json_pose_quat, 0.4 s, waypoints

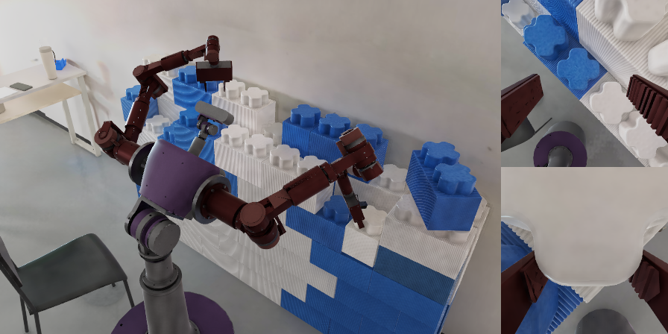R 702 -457 795, 29 -28 -92, -70 -72 0, 55. L 705 360 1158, 30 30 -91, 71 -71 0, 78. Base. Camera -668 -1011 2030, 63 53 -56, 64 -77 0
{"right": {"position": [0.702, -0.457, 0.795], "rotation": [0.076, 0.907, -0.369, 0.188], "gripper": 0.055}, "left": {"position": [0.705, 0.360, 1.158], "rotation": [0.084, -0.902, -0.374, -0.199], "gripper": 0.078}, "base": [0.000, 0.000, 0.000]}

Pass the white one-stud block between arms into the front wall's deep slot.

{"right": {"position": [0.703, -0.457, 0.777], "gripper": 0.015}, "left": {"rotation": [0.083, -0.902, -0.374, -0.200], "gripper": 0.077}}
